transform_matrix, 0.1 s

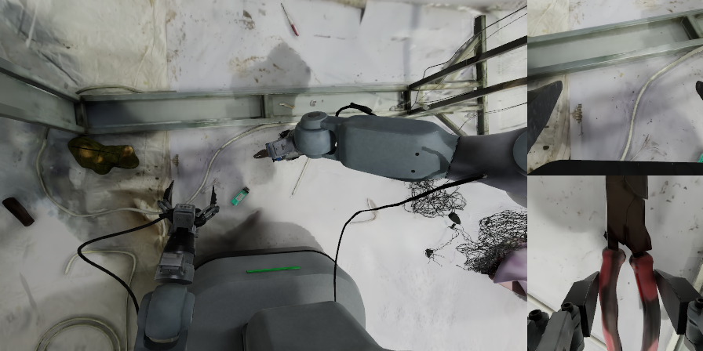R 406 -66 74, 0 0 -100, 95 30 0, 47. L 300 217 225, 80 -11 -59, -14 -99 0, 101. Camera 338 141 859, -3 -18 -98, -1 -98 18
right matrix: -0.299 0.954 -0.003 0.406 0.954 0.299 0.000 -0.066 0.001 -0.003 -1.000 0.074; gripper: 0.047
left matrix: 0.580 -0.142 0.802 0.300 -0.087 -0.990 -0.112 0.217 0.810 -0.005 -0.586 0.225; gripper: 0.101

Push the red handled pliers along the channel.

right matrix: -0.300 0.954 -0.001 0.407 0.954 0.300 0.003 -0.065 0.003 0.000 -1.000 0.081; gripper: 0.024
